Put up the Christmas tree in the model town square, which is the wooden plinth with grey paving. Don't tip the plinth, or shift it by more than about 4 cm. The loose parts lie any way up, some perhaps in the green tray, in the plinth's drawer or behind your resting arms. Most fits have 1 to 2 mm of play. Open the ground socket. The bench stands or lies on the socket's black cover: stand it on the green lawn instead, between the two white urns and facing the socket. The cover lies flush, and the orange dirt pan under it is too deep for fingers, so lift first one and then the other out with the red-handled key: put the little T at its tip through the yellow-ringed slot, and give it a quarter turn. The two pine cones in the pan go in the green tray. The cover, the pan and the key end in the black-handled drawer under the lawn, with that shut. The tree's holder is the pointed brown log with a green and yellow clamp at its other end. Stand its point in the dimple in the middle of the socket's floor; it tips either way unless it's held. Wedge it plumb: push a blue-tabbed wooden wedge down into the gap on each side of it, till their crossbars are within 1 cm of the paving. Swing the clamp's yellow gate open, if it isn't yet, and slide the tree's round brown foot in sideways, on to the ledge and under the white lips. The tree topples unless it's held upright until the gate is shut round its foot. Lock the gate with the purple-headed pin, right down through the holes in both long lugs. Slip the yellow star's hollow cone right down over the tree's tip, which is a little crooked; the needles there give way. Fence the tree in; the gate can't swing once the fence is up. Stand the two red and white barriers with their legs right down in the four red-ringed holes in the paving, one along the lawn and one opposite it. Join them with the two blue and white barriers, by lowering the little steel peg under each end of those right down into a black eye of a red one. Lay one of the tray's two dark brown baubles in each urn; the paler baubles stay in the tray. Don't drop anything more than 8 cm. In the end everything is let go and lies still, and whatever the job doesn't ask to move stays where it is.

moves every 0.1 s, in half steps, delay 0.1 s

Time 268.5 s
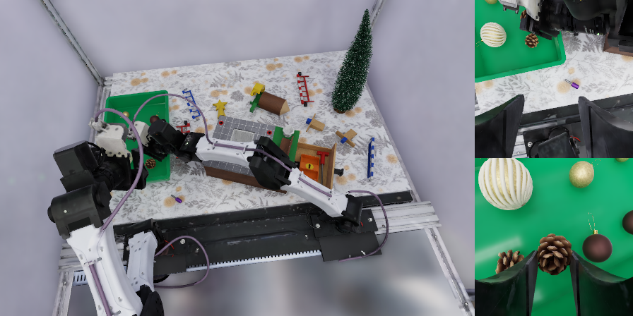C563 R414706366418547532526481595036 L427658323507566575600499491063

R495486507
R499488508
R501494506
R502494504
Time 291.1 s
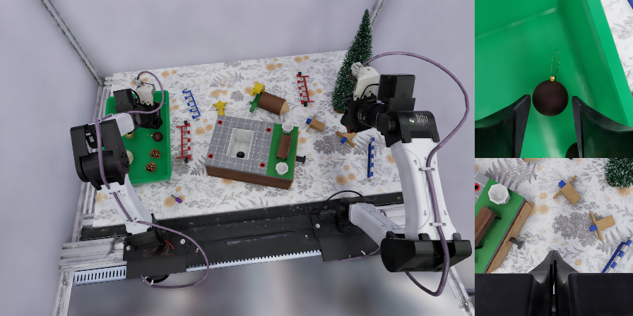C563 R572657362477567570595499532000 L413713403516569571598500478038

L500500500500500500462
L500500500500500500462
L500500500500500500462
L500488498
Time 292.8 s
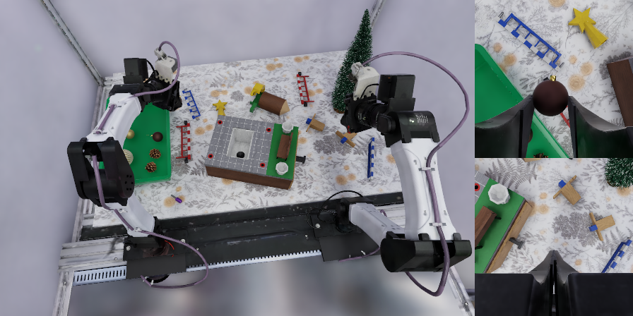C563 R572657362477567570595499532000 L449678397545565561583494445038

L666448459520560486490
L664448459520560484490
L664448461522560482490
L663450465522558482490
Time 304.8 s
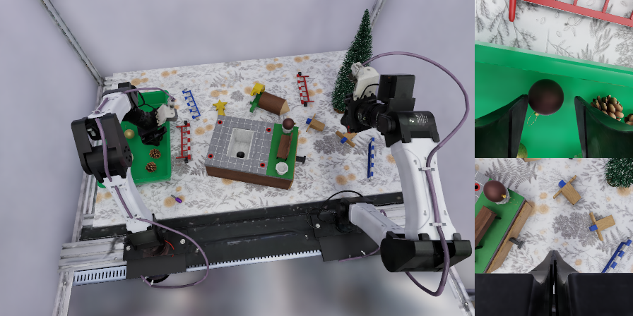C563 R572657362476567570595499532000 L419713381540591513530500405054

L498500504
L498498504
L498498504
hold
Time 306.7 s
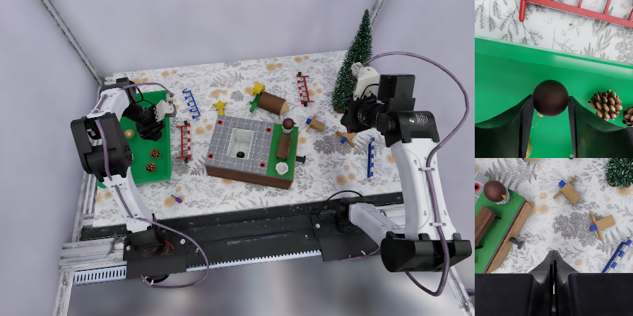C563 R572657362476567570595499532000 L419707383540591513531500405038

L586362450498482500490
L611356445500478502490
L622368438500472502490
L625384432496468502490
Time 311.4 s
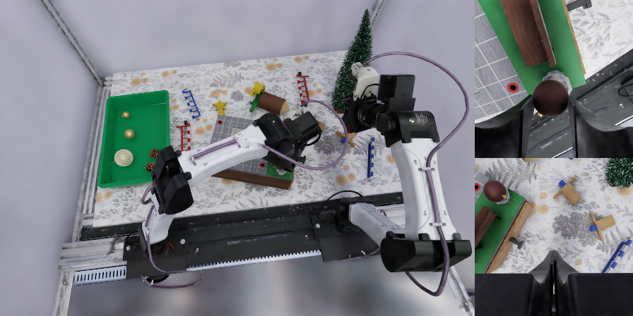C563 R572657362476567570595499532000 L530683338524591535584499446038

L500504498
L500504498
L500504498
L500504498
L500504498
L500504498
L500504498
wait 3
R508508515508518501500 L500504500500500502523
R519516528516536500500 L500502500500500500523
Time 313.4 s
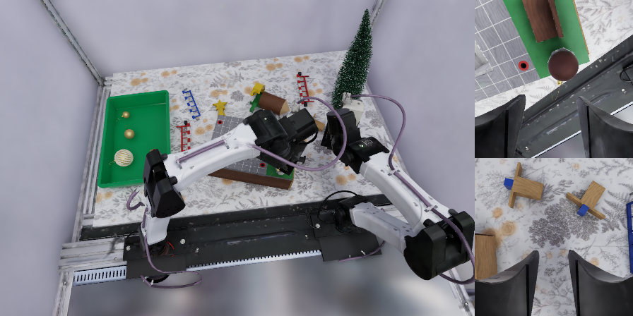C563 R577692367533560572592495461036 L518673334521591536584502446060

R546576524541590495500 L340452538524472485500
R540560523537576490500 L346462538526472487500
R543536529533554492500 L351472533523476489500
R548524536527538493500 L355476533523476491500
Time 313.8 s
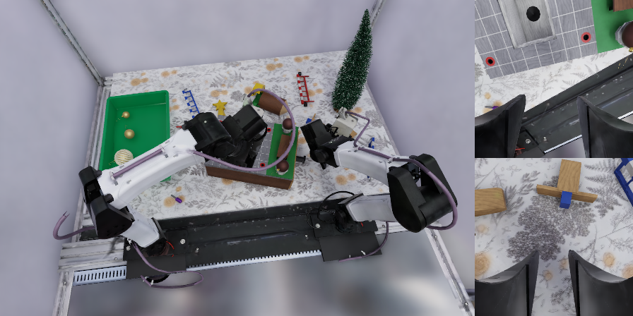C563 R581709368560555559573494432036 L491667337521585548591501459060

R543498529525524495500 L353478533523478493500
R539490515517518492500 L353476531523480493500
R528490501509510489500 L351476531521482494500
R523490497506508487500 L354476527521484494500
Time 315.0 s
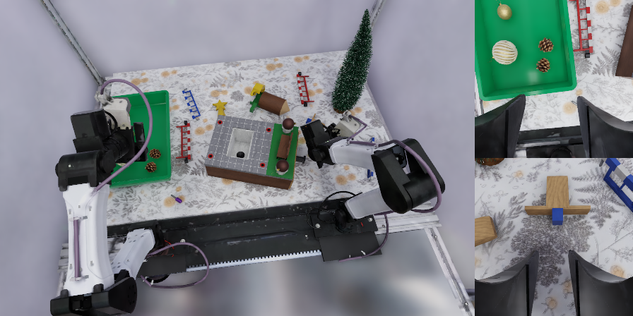C563 R586709371567547558566500424036 L423659341500569573600502499060

L514492520507516495500
L514494518505512495500
L510494517505508495500
L508494517505506495500
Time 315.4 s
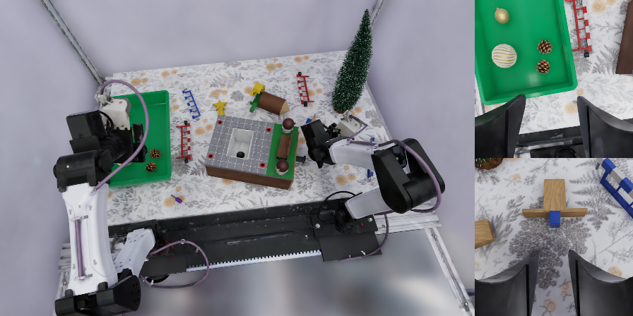C563 R587708371567546558565500424036 L424658341503568573600502494060

L506494517505504495500
L505496513502502496500
L501496508
R496500502 L500498504
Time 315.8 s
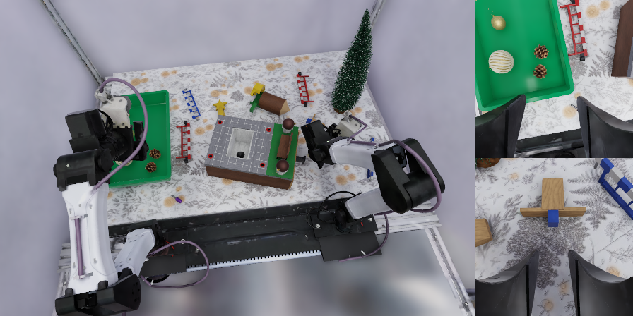C563 R587709371568547557565499424036 L425658343506567574600500492060

R496500504
R496500504 L498496500
R496498504 L498494498
R496498504 L498494498
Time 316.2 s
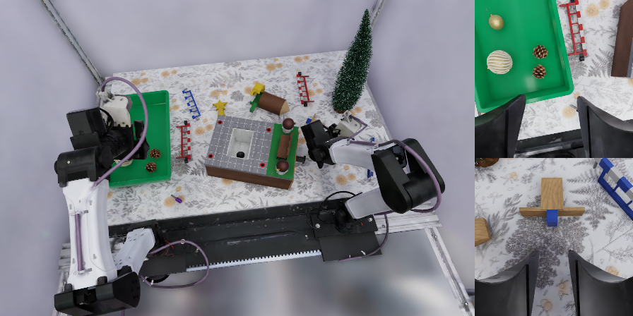C563 R587709371568547557565498424036 L425658343506567574600500492060

R496500504 L498494498
R496498504 L500494498
R496498504 L500494498
R496498504 L500494498
R496498504 L500496498
R496498504
R498498504
hold
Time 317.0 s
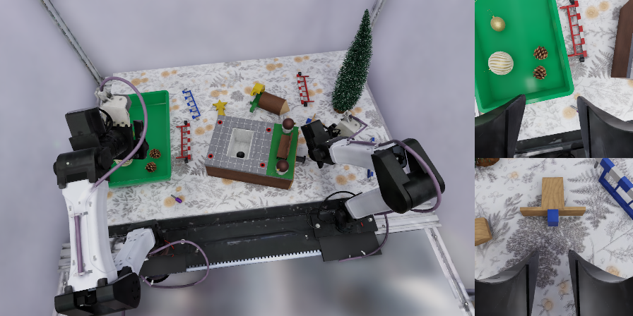C563 R587709371567547557565499424036 L425658343506567574600500492060

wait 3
R511504527506496503500 L498502500
R522510553511494507500 L498502500
R538522557509496505500
R543536545504496500500
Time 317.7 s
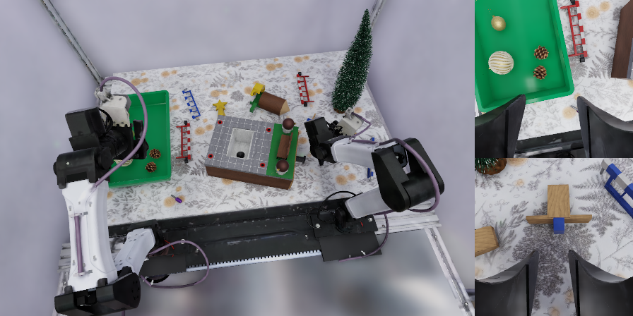C563 R590709376567547558564504423036 L424658343506567574600500492060

R535540528498494498500
R528534519496494498500
R519522508
R512516497496498498500
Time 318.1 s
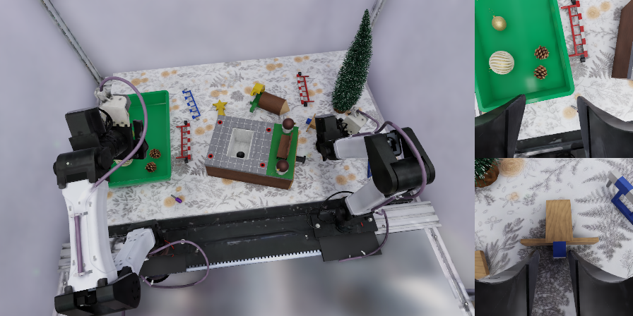C563 R595713380567547557565501424036 L424658343505567574600500493060

R507514493
R505514491
R505514491
R505512491
R505512491
R505512491
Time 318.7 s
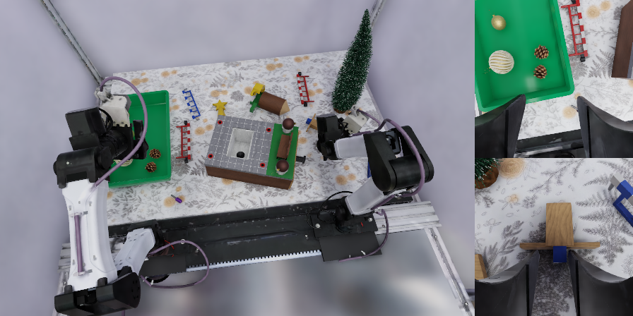C563 R595714380566547558565501424036 L424658343506567574600500493060

R503510492
R502504496
hold
hold
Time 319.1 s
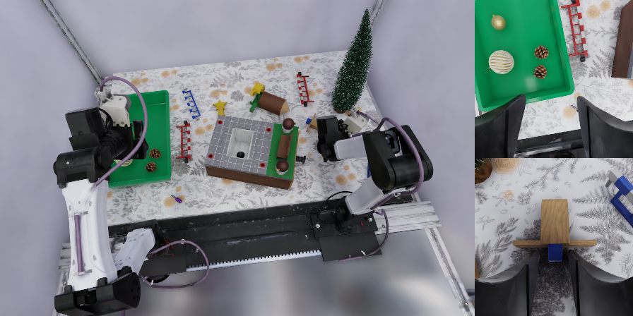C563 R596715379567548557565500424036 L424658343506567574600500493060

hold
R500500500500500500464
R500500500500500500464
R498500500500500500476
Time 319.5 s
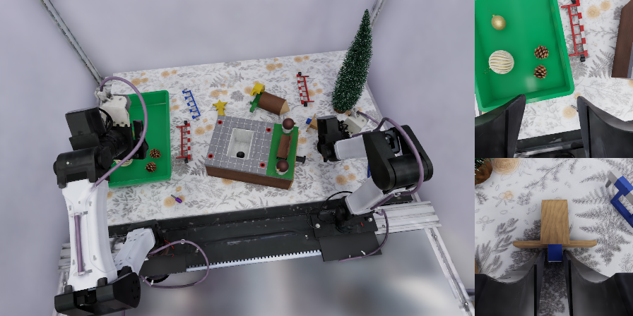C563 R596715379567548557565500424014 L424658343506567574600500493060

R500500500500500500487
R500500500500500500487
R500500500500500500487
R500488498498500500490
R501474494496500500490
R501446492494500499490
R503418492494500499490
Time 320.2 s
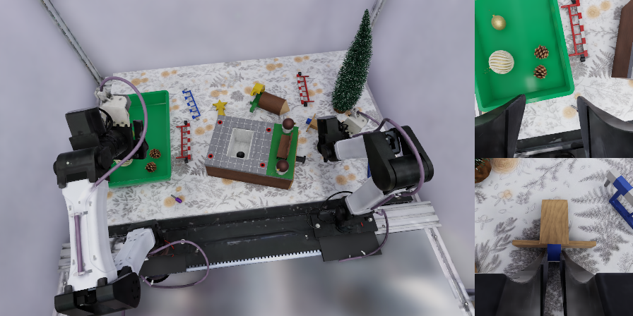C563 R596714378567549556565498424014 L424658343506567574600500493060

R499374508
R498348516496500500490
R495334507490496497490
R493332495485492494490
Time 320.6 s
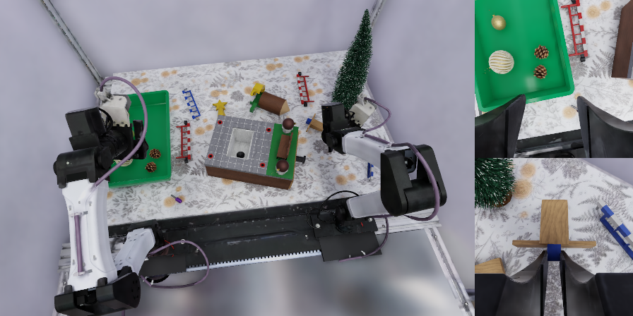C563 R595693383566547559566502424014 L424658343506567574600500493060

R478354481466476484490
R464372480451460474490
R447418486438446464490
R432454492430434460490
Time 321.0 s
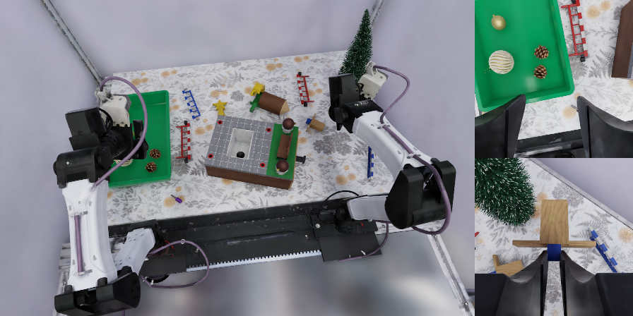C563 R591669384562548562574490433014 L424658343506567574600500493060

R428486498427430455490
R425496503427428453490
R425486507433426452490
R422476511439424453490
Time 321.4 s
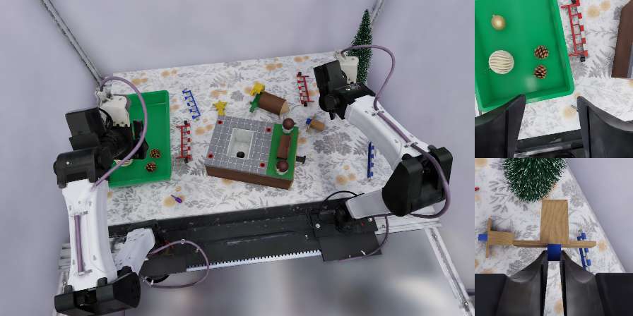C563 R580669386552558563585457470014 L424658343506567574600500493060

R420474511443422453490
R420476511445422453490
R418478508447420451490
R416480508449420452490
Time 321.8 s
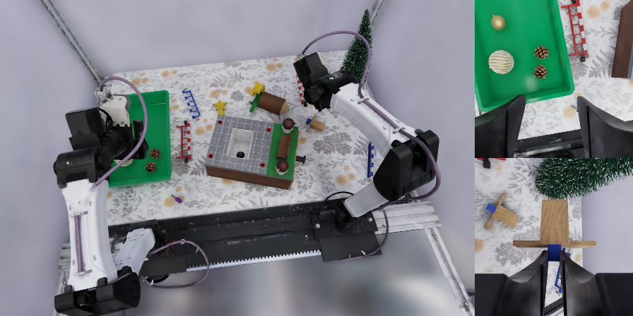C563 R568666390541564564576437514014 L424658343506567574600500493060

R415482504452418450490
R413482502453418452490
R414484496456418450490
R414484492458416451490
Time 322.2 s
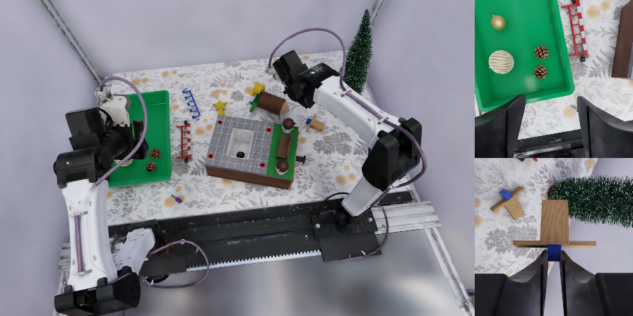C563 R555666392531571563548431554014 L424658343506567574600500493060

R415488484456412448490
R416490478452408446490
R414492476454408448490
R411494473458410449490
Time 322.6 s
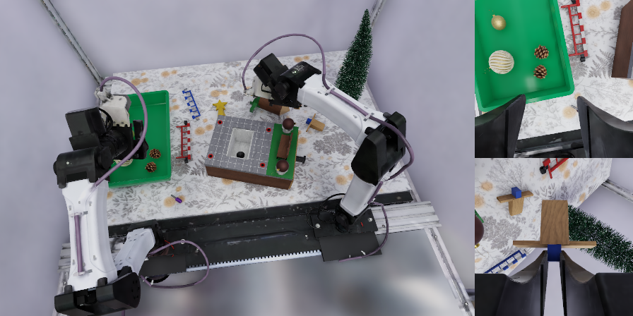C563 R542665391523577560504438579014 L424658343506567574600500493060

R409498467461410451490
R407498465463410451490
R408500461463410453490
R406500459465410454490
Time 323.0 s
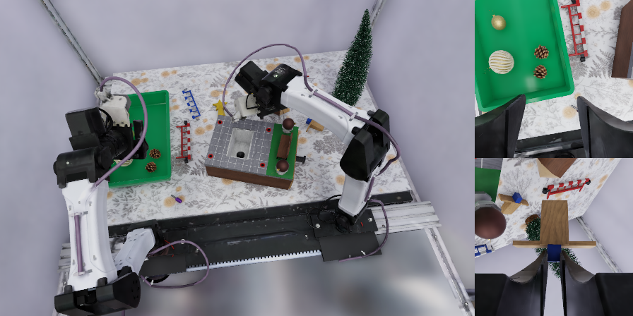C563 R528666387516583554458456579014 L424658343506567574600500493060

R407504453465408454490
R408506445467408454490
R411510439467408456490
R411510433469408456490
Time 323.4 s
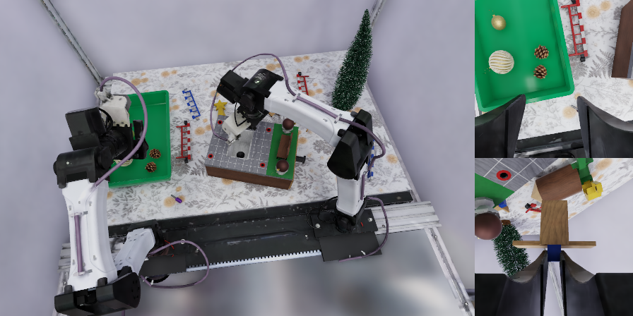C563 R513668382511587548422478558014 L424658343506567574600500493060

R417512432472416460490
R421512432476422465490
R441528453484444478490
R457540475491464489490
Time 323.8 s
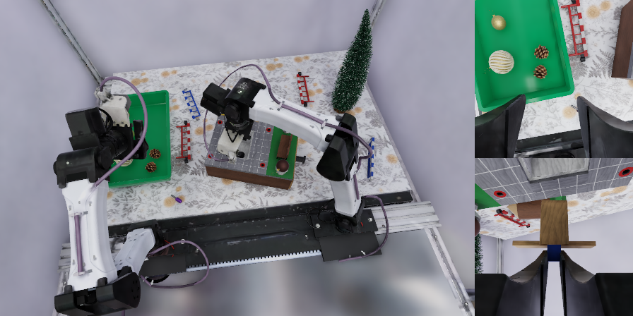C563 R500671374506590543404495526014 L424658343506567574600500493060

R484534486495482493490
R495522489496490496490
R499504490498494498490
R499496488
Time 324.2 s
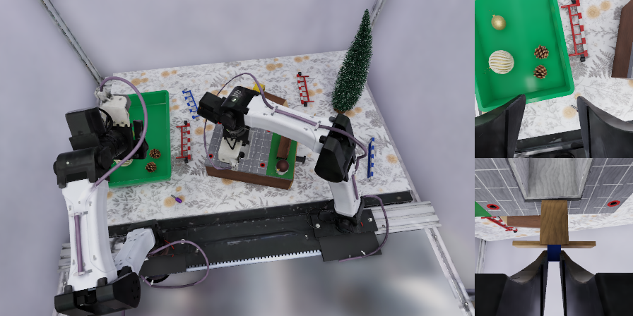C563 R498676374507591541402498520014 L424658343506567574600500493060

R501494488
R503494488
R503494488
R503494488
R503494488
R503494488
R503494488
R503492490
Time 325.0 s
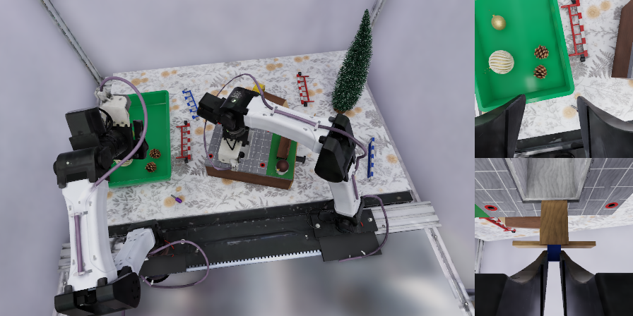C563 R498676373506591541402498519014 L424658343506567574600500493060

R505492495
R504492496
R504492498
R502494500
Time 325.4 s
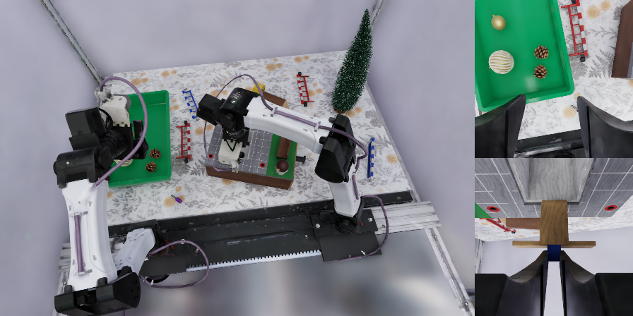C563 R498676372507591541402499518014 L424658343506567574600500493060

R500496500
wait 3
R493510507504502502490
R486520512507502507490
R487536511507502505490
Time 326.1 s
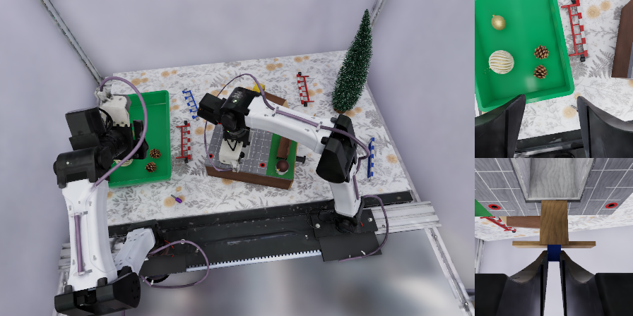C563 R499676372507591541402499518014 L424658343506567574600500493060

R487542511510502503490
R486538512509502505490
R486532514511502505490
R489532521509504505490
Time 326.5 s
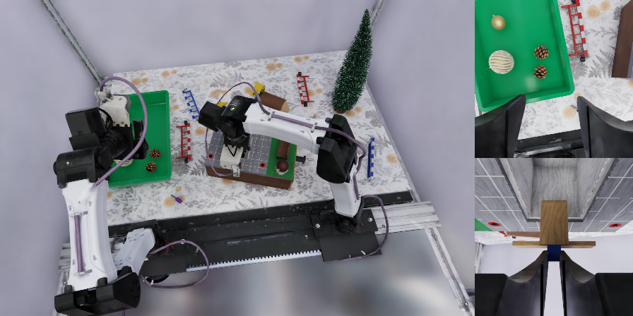C563 R499684372508591540402501518014 L424658343506567574600500493060

R491530525507502505490
R495530526507504505490
R501534524506504503490
R504526519504502498490
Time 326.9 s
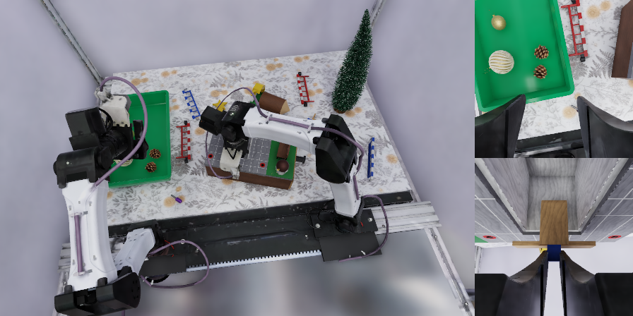C563 R498689372507591541402500518014 L424658343506567574600500493060

R506516515502504498490
R506508517
R506508517
R504508517
R504508517
R504508517
R504508515
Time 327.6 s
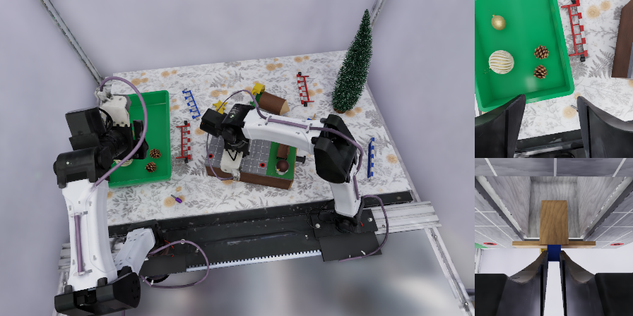C563 R499690372508591541402500518014 L424658343506567574600500493060

R503508512
R499508508
R500508504
R500510500
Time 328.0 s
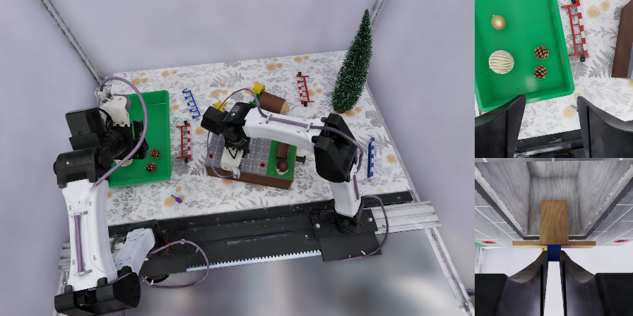C563 R499689374508590542402499519014 L424658343506567574600500493060

R500510500
R500506498
R500504498
hold
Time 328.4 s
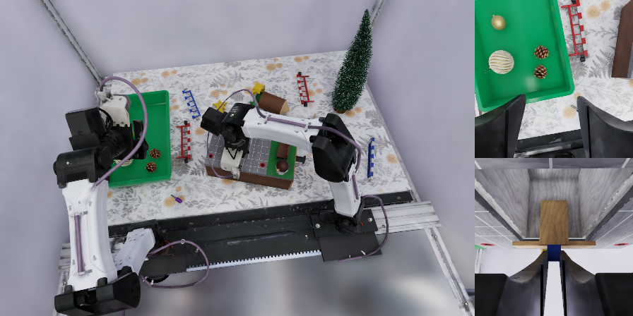C563 R499690374508590542402500519014 L424658343506567574600500493060

hold
hold
R500500498500498498519 L511498525506502499460
R500500498500500498519 L524496551510502499460
R501486492500500498518 L554502587515508496460
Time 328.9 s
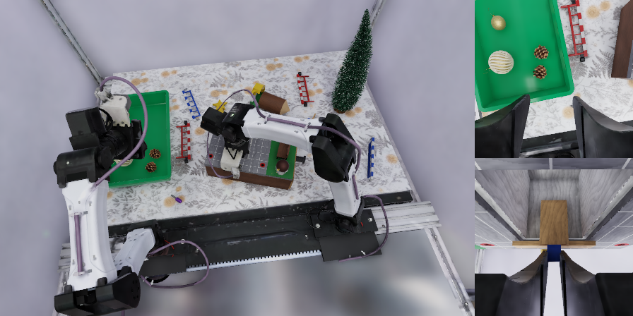C563 R499690374509590542402500519030 L426657345507566575600500491022

R502474484 L571510611517510494477
R501448476 L584524627515512492482
R497422471 L589532633513512489494
R510412485492520519500 L595534632513514489500
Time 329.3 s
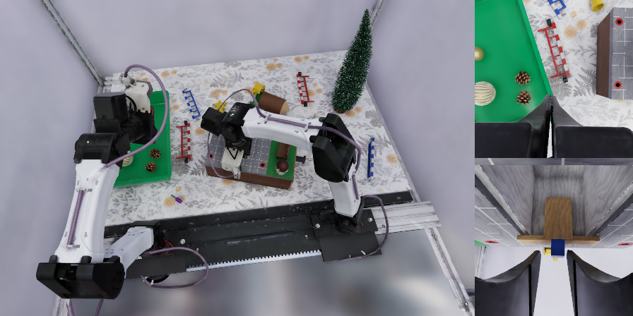C563 R499687373510590542402502520032 L440661361518564575598496479000

R530418498482538536500 L602528629516516488500
R557438515472554551500 L606526627518518488500
R567442528467564561500 L608518630518518488500
R567434532470568569540 L609508632520520486500
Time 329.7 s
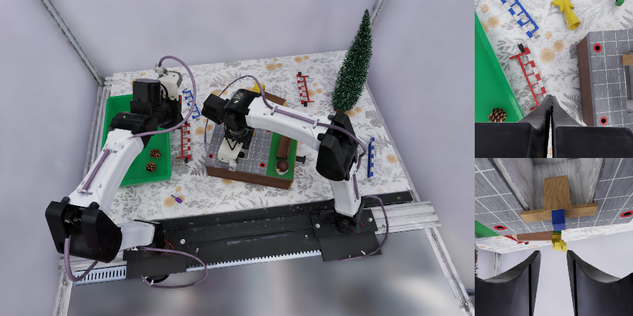C563 R505681377505594533409491540032 L455672378529564571595493468000

R553428526471568573540 L611500634522520486500
R544430519471564575540 L612500630522522484500
R540430519471564577515 L614506626520524486500
R540430521471564577510 L614508622518526486500
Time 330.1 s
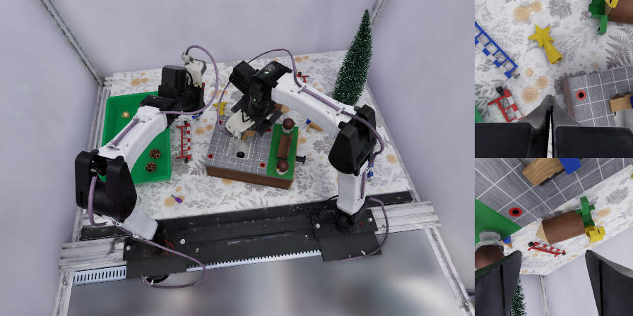C563 R517676384489597523433476571083 L471677397538560571591490459000

R538426523473564577500 L617510621516528486500
R531424526474564580500 L614518612510528487500
R529422526476564580500 L612528606505528489500
R520426535480564584500 L605532597505526493500
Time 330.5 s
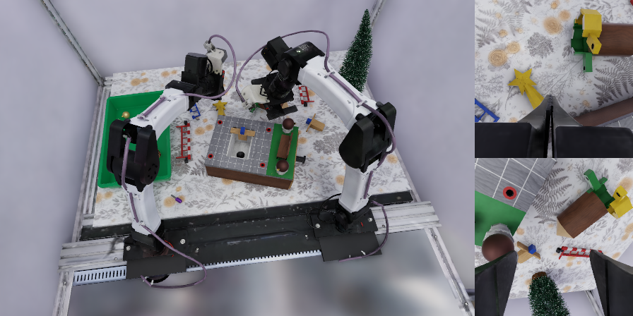C563 R529672391470594517471474592084 L487682416549555567585487449000

R513428544481564588500 L602536589503526494500
R512446550485562589500 L588532571503524494500
R518470550486560587500 L576524559503520494500
R523498541487554579500 L567514530502514496500
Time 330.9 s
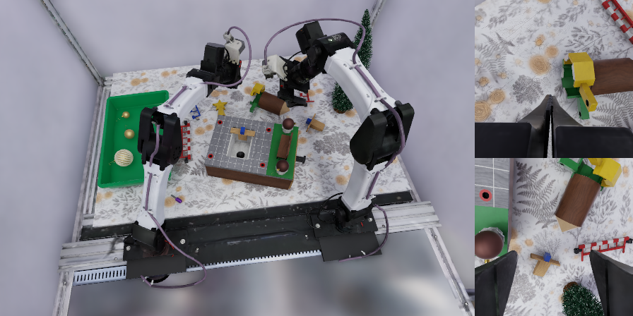C563 R539671398449583524515481597084 L501688432558551564579485440000

R524508539488550571500 L563502510504508496500
R512498532495538560500 L547498493502506498500
R503486527500528550500 L533496490
R488466517506514537500 L514496498
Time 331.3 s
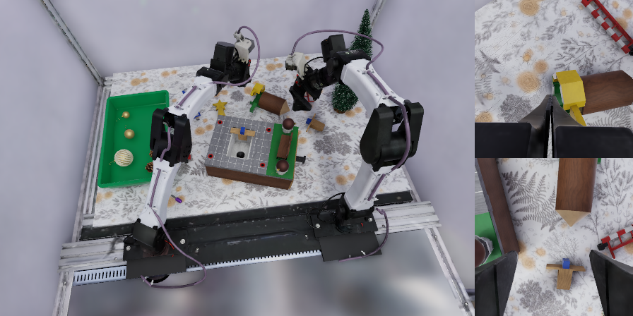C563 R548682402440574529543500590084 L510688432561549562576486436000

R481454508509504527500
R475446503512498522500 L498504504
R478446501512496518500 L498504504
R480448502512496518500 L498504504
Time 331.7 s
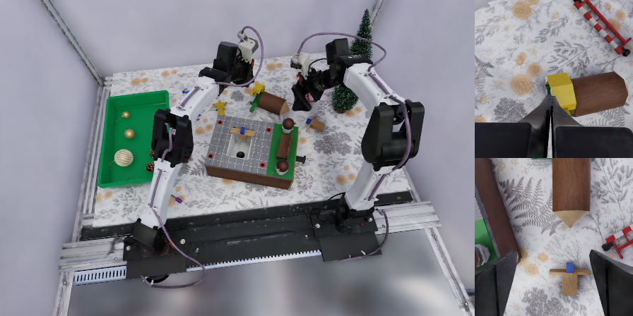C563 R548683402438572531547503588084 L511688432562548562575486436000

R480448502514496516500 L498504504
R480448502514494516500 L498502504
R480450502514494516500 L498498504
R482456500512494514500 L498496504
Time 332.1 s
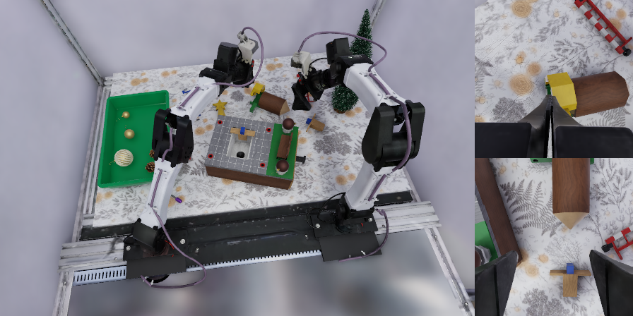C563 R547680403436569532547502588084 L511689432562549562576485436000

R486470500507496511500 L498496504
R492488499503498506500
L496502500
R500506500 L496504500
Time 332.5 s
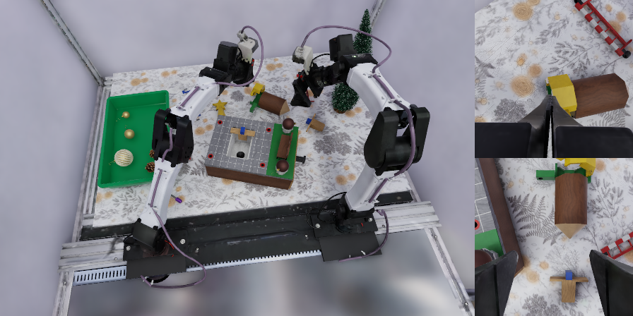C563 R545675403432564534545500589084 L511688433562548562576486436000

R502508500 L498504500
R504508500 L498504500
R504508500 L498504500
R502506500 L498504500
R502506500 L498504500
R502506500 L498504500
R502504500 L498504498
R502504500 L498504498
R502502502
R502504502
R502504500
R502502500
R502502500
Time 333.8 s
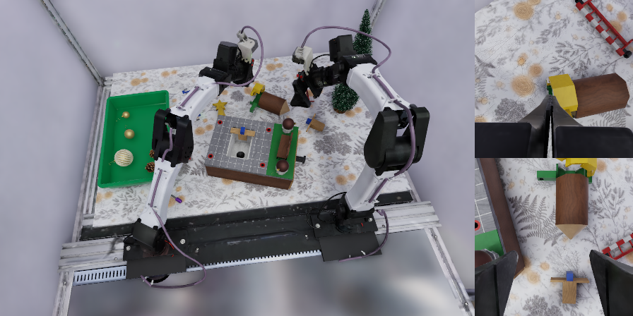C563 R545676402432565534545501589084 L511688433561549562576485437000

R502504502
hold
L500494502
L502492502
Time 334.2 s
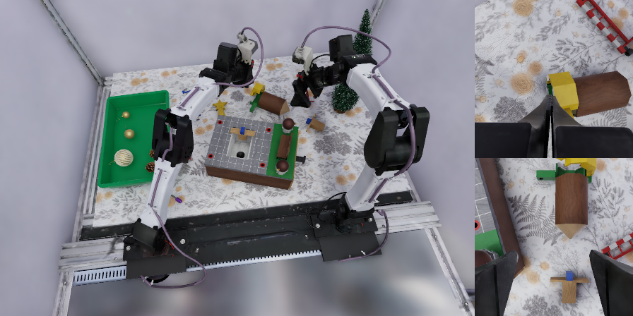C563 R545676403432565534545501589084 L510689432561549562576485437000

L502492502
L514494498
L527496493
L539492495504498498500
L549488496506498497500
L543496497509500495500
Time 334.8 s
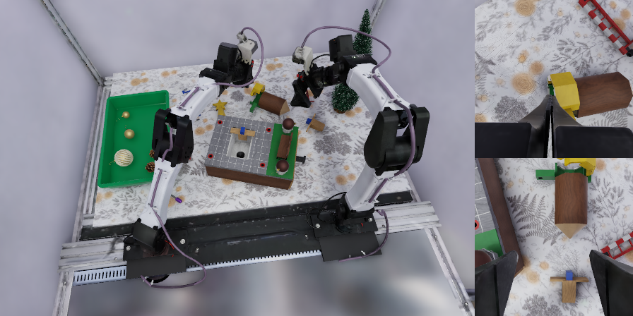C563 R545676403432565534545501589084 L511689432560550563577486438000

L534504500511502495500
L517510494509502495500
L502518484506502497500
L499508476506502497500
